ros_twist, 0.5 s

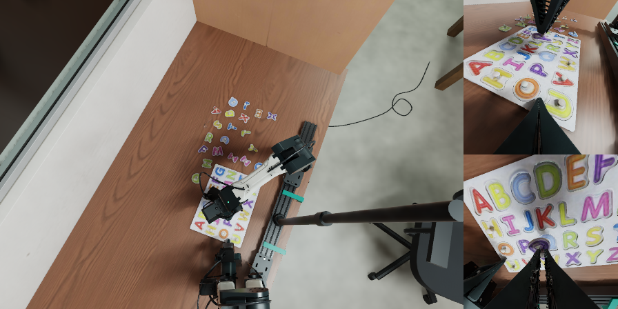R 212 43 67, 6 5 -100, -15 -99 -6, 8. L 155 165 19, 33 -81 -48, -90 -43 11, 0. Camera 166 119 1115, 11 -27 -96, -92 -39 0

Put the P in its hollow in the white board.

right_twist: {linear: {x: -0.024, y: 0.056, z: -0.031}, angular: {x: -0.05, y: 0.08, z: -0.39}}
right_gripper: {position: 0.000}
left_twist: {linear: {x: 0.000, y: 0.000, z: 0.000}, angular: {x: 0.00, y: 0.00, z: 0.00}}
left_gripper: {position: 0.000}
